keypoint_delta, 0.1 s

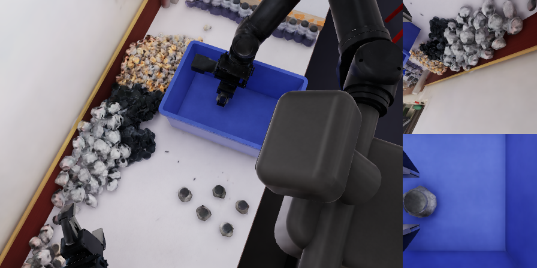R 79 1144 572, -8 100 4, 37 0 93, 59. L -275 892 139, -19 48 85, -37 -84 39, 105. Camera 1195, 0 93 36, 100 0 0

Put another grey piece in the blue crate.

R497432500493499497498500505 L500500500501500500501500500
